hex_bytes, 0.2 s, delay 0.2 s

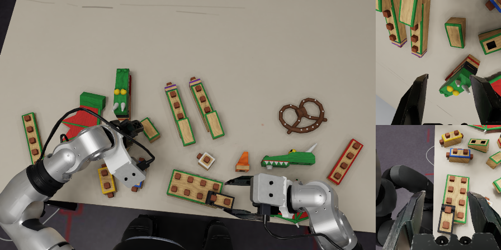R 80 711 79, -83 55 10, 11 0 99, 45. L -124 766 227, 26 87 41, -81 43 -39, 45. Camera 919, 0 95 30, 100 0 0

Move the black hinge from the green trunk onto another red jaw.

80080080080080080070A9B47D58DD7E1A0C60F71D
